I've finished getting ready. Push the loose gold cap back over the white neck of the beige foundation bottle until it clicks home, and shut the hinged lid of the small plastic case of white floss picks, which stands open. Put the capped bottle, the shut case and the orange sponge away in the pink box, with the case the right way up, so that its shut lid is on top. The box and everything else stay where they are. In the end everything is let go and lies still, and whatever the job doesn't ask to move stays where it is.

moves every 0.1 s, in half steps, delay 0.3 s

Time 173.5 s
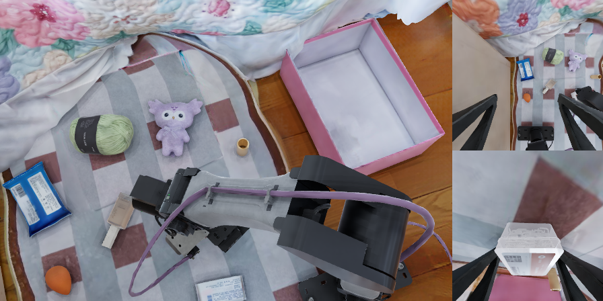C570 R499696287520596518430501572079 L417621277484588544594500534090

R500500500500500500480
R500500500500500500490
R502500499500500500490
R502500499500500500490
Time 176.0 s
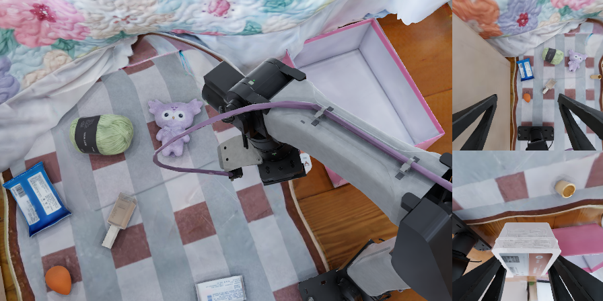C570 R532664306529596501493501600053 L417621277484588544594500534090

R599474549501558504490
R605488554500558503490
R606498558500556503490
R605516561500552503490
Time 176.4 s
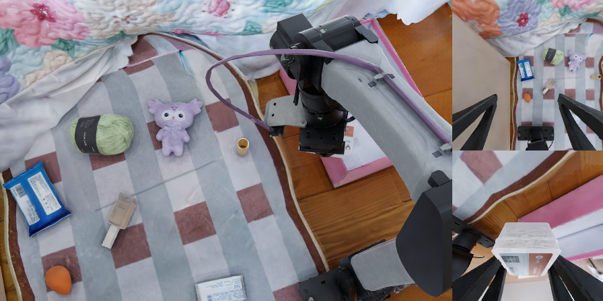C570 R551660314527596492527500596053 L417621277484588544594500534090

R602532564502548503490
R575566554504536502490
R550592547507524502490
R519608536510512503490
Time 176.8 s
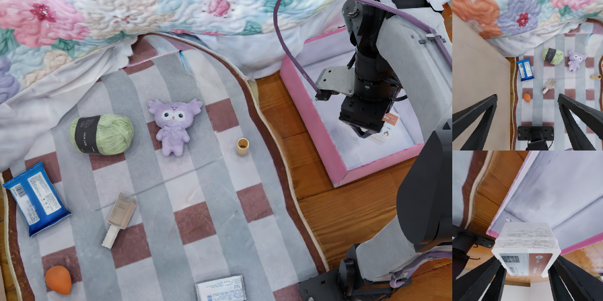C570 R572666323523595480559503581053 L417621277484588544594500534090

R503614528508506501490
R498598527511504502490
R497580532514504502490
R497558532514504502490
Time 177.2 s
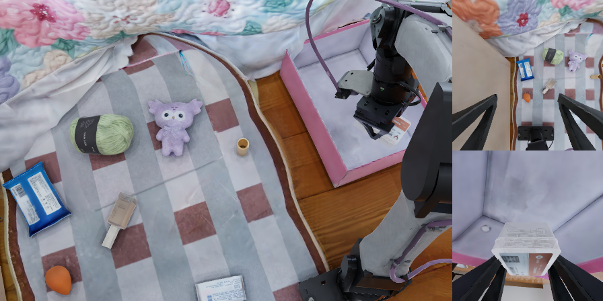C570 R577681324521595476564505577053 L417621277484588544594500534090

R497546530513502500490
R497534522511502502490
R496528518507504502490
R496516515506504501490
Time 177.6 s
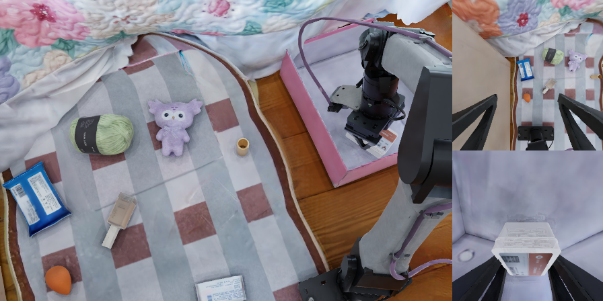C570 R577693326521595479564503577053 L417621277484588544594500534090

R496508515
R496502511
R494500509
R495500506
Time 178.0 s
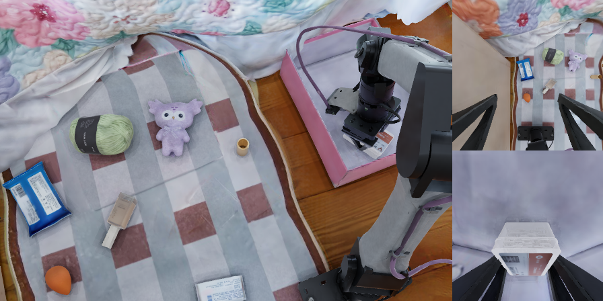C570 R577696327521596481564501577053 L417621277484588544594500534090

R495500506
R495500506
R495500506
R495500506
R495500506
R496500505
R496498505
R498498507
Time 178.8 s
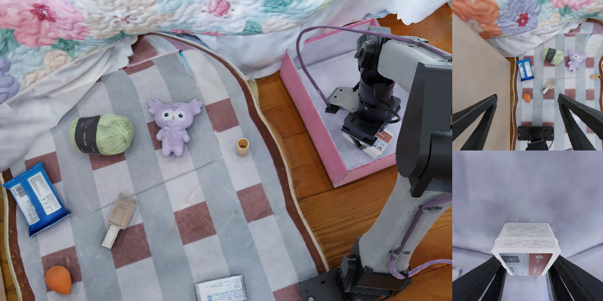C570 R577696327521596481565501576053 L417621277484588544594500534090

R496498505
R498498507502500503527
R498498507502500503528
R498498507501500502519
R498498507
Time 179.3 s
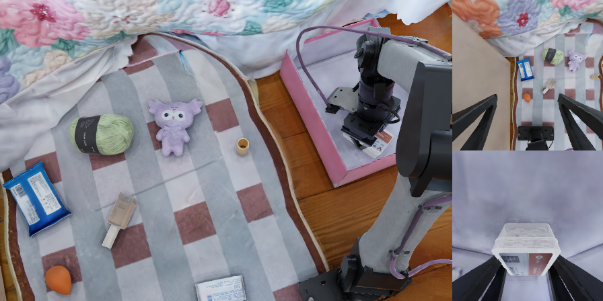C570 R577696327521596481565501576060 L417621277484588544594500534090

R498498507
R499498506
R499496506
R499498506
R498470507
R498442507
R499396506
R500358503
R484334492501496504500
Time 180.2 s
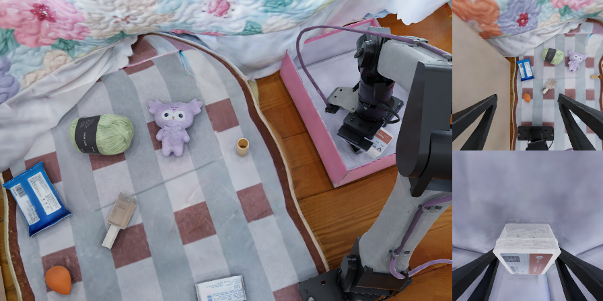C570 R577695327521596480565502576079 L417621277484588544594500534090

R467330479498490507500
R425362456489478516500
R384394442484466522500
R357428432481454529500
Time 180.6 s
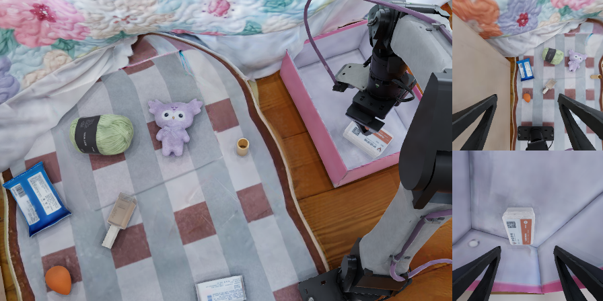C570 R577674332521597485565498576079 L417621277484588544594500534090

R349446435483450535500
R357456442487448537500
R363462450490448540500
R367466455493446540500
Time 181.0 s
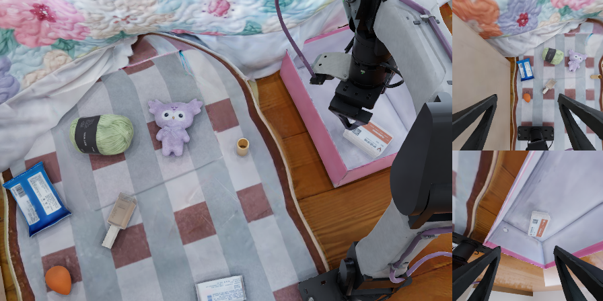C570 R554663325512597481544512589079 L417621277484588544594500534090

R369470458491446542500
R373474460491444542500
R376478460491444542500
R376486460488442541500
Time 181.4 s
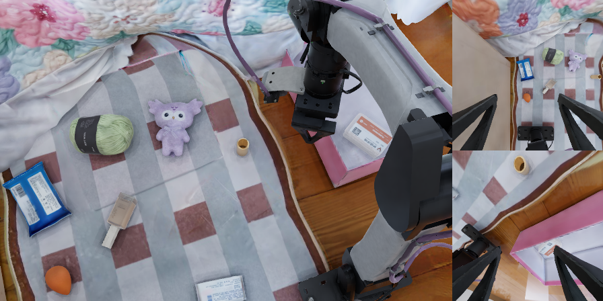C570 R536662319503598478519521596079 L417621277484588544594500534090

R376494460485442541500
R377498462487442542500
R377500462487442542500
R375500463488442544500
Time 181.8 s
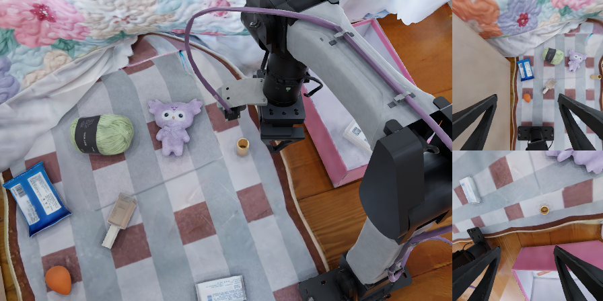C570 R517660314492596474486525596079 L417621277484588544594500534090

R373502467489442546500
R371506467489442546500
R371508464490442547500
R365516463490440547500
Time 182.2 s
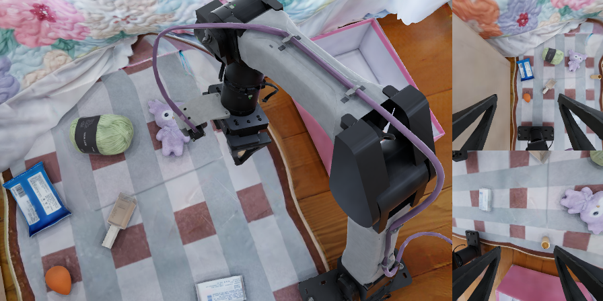C570 R499663309485592463455527585079 L417621277484588544594500534090

R362522458487440547500
R362534458489442546500
R369542455487446542500
R391546457487454537500
